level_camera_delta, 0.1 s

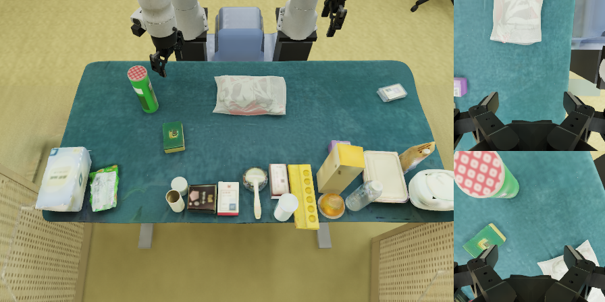R -188 736 694, 0 100 0, 50 0 86, 85. L 316 639 773, -2 100 -1, -2 1 100, 85. Camera 957, 0 89 45, 100 0 0

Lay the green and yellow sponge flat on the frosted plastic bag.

R497520480501511500500
